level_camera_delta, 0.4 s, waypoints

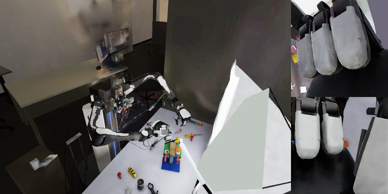R 179 880 901, 75 63 -18, -21 -3 -98, 27, tips 34 101 75, 35 48 79, 22 77 10, 38 76 -3, 52 74 -17. L 303 1017 1158, -53 65 -54, 71 -1 -71, 28, tips 32 -96 74, 33 -41 76, 21 -71 12, 36 -70 -1, 51 -70 -13. Camera 1092, 0 53 85, 100 0 0

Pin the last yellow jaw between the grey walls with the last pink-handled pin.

R500500500500500499506t500499500i500501500 L514511513501507501505t500501500i500499500
